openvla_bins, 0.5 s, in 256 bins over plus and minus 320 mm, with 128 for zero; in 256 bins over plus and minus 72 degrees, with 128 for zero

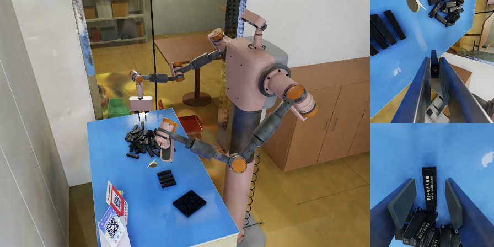R -282 -29 1988, 0 83 56, 100 -2 3, 34. L -68 125 1483, 10 21 97, 1 -98 21, 9. Camera 1141, 0 -83 -56

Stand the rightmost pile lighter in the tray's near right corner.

128 128 128 128 128 128 110 146 162 118 108 147 175 0
